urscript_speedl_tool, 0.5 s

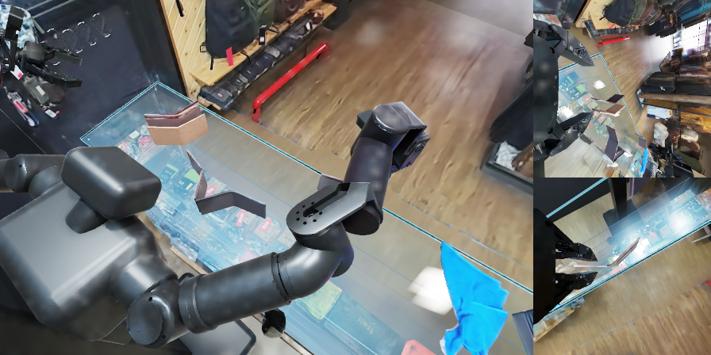R 301 755 442, -1 100 0, 91 1 42, 25. L -569 635 792, 76 60 24, 31 -2 -95, 103. Camera 890, 0 84 54, 100 0 0

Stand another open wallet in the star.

speedl(in_tool([-0.001, -0.003, 0.109, 0.00, 0.00, 0.02]), a=5) # right
rq_move(192) # right
speedl(in_tool([0.000, 0.000, 0.000, 0.00, 0.00, 0.00]), a=5) # left
rq_move(0) # left
